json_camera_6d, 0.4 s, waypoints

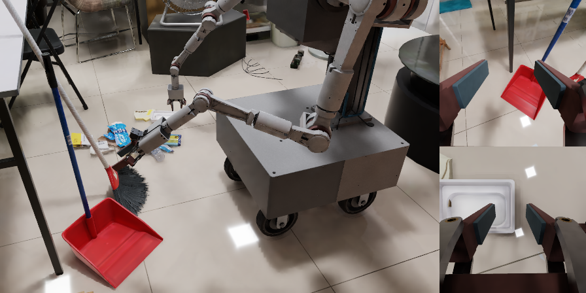R -250 -220 2327, -5 55 83, 100 3 4, 44. L -303 42 1190, -80 50 34, 0 -57 82, 61. Base. Camera 1209, 0 -83 -56
{"right": {"position": [-0.250, -0.220, 2.327], "rotation": [0.001, -0.835, 0.551, 0.999, 0.026, 0.038], "gripper": 0.044}, "left": {"position": [-0.303, 0.042, 1.190], "rotation": [-0.604, -0.655, -0.454, -0.003, -0.568, 0.823], "gripper": 0.061}, "base": [0.000, 0.000, 0.000]}

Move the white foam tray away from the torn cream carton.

{"right": {"position": [-0.249, -0.216, 2.329], "rotation": [0.001, -0.834, 0.552, 0.999, 0.026, 0.037], "gripper": 0.043}, "left": {"position": [-0.320, 0.035, 1.205], "rotation": [-0.595, -0.665, -0.450, 0.023, -0.574, 0.818], "gripper": 0.061}, "base": [0.000, 0.000, 0.000]}
